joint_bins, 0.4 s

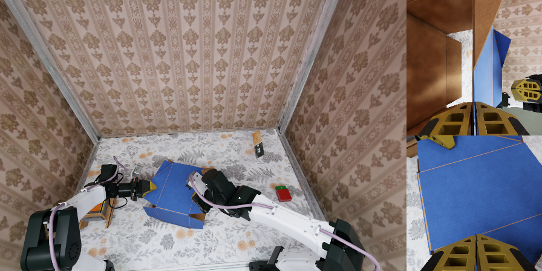R joints 49 74 56 -25 -4 -3, 238 -21 199, 42 59 -69, 80 -59 -1, 0. L joints 2 92 49 -24 71 -16, 304 159 153, 16 -94 -30, -9 -32 94, 3. Camera -89 -35 896, 67 -4 -74, -7 -100 -1

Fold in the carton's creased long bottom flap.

133 128 122 133 134 132 0 128 128 128 128 128 128 0
